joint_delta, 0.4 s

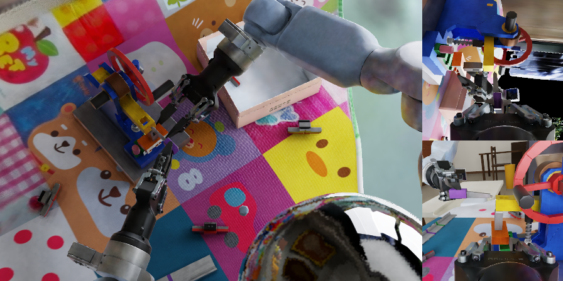R joints 2 62 -54 47 56 17 -80, 484 -2 86, -31 89 -34, 95 30 -8, 30. L joints 9 -32 78 -119 -154 -29 37, 412 8 166, 74 -67 -4, 8 3 100, 14. Camera 33 93 1113, 35 -15 -92, -40 -92 0

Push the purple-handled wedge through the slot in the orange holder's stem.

R506518497476503500494470 L500500500500500500500486
